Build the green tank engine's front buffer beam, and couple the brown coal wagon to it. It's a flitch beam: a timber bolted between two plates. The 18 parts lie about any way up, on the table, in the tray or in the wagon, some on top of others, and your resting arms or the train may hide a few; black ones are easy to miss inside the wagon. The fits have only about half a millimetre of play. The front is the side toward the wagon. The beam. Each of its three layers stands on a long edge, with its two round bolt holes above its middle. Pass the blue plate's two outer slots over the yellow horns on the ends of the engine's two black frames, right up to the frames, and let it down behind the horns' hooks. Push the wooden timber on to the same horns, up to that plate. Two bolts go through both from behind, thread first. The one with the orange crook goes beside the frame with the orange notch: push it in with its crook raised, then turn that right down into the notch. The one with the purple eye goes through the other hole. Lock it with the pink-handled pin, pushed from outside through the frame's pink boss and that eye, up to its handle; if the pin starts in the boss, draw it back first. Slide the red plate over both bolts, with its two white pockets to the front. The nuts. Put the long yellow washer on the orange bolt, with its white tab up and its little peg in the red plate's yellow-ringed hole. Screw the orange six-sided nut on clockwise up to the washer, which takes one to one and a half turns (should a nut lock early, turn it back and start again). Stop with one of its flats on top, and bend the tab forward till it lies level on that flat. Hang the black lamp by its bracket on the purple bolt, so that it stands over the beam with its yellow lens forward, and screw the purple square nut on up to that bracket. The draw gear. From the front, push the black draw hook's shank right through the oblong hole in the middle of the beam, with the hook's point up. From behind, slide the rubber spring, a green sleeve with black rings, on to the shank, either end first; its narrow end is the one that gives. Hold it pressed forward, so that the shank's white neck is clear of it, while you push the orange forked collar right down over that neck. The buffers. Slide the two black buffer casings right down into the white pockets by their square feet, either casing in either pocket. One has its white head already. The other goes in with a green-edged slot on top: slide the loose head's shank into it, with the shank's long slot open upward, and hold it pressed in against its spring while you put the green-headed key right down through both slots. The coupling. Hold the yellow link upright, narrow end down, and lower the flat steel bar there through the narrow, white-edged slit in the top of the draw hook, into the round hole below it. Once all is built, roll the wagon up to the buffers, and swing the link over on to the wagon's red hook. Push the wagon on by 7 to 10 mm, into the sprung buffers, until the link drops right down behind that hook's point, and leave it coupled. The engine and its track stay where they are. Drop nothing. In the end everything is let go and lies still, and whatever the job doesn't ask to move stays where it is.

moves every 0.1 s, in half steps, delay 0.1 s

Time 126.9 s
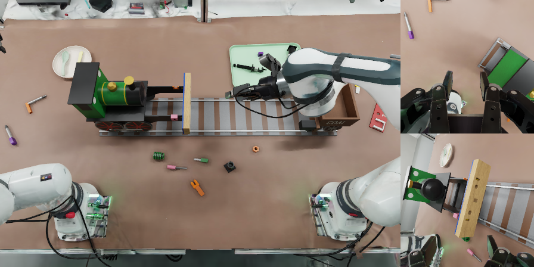C569 R525690359421560510560575528070e636590276 L340655378502600502585497553040e376591262

L418628499498506506500
L414628501496508508500
L412630503496508508500
L410630503494508508500
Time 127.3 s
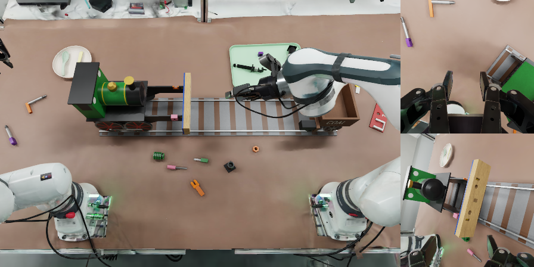C569 R525690359421560510560575528070e636590276 L331675378502600504585496553040e374591265

L410632505494508506500
L410632505494508506500
L410632505494508506500
L410632507494508506500
